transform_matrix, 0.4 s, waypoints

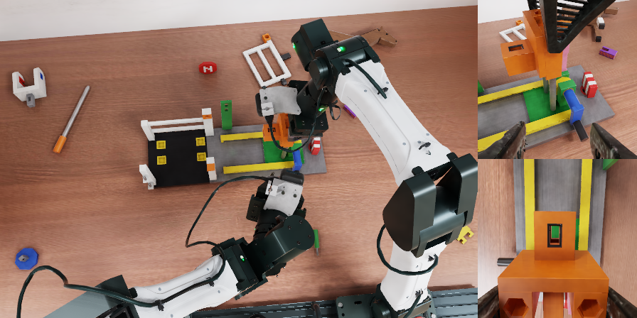R 377 -82 166, 0 27 -96, 100 2 0, 58. L 258 -52 160, 86 -32 -40, -34 -94 0, 40. Camera 49 61 910, 33 -4 -94, -8 -100 1
right matrix: -0.022 1.000 -0.002 0.377 0.963 0.022 0.268 -0.082 0.268 0.004 -0.963 0.166; gripper: 0.058
left matrix: 0.375 -0.343 0.861 0.258 -0.135 -0.939 -0.315 -0.052 0.917 0.002 -0.399 0.160; gripper: 0.040

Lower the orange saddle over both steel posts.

right matrix: -0.014 1.000 0.000 0.378 0.968 0.013 0.252 -0.085 0.252 0.003 -0.968 0.157; gripper: 0.044
left matrix: 0.375 -0.342 0.861 0.258 -0.135 -0.940 -0.315 -0.052 0.917 0.002 -0.399 0.161
